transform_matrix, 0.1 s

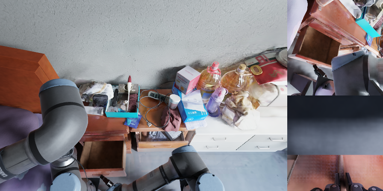R 137 283 93, 57 82 -1, -1 1 100, 13. L 81 508 640, 43 -49 -76, 25 -74 62, 88. Camera -98 -43 1299, 64 2 -77, 1 -100 -2
right matrix: -0.823 -0.009 0.568 0.137 0.568 0.012 0.823 0.283 -0.014 1.000 -0.005 0.093; gripper: 0.013
left matrix: 0.867 0.251 0.431 0.081 0.459 -0.741 -0.491 0.508 0.196 0.623 -0.757 0.640; gripper: 0.088

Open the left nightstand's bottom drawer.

right matrix: -0.822 -0.010 0.569 0.137 0.569 0.014 0.822 0.283 -0.016 1.000 -0.006 0.093; gripper: 0.034
left matrix: 0.867 0.251 0.431 0.081 0.459 -0.741 -0.490 0.508 0.196 0.623 -0.758 0.640
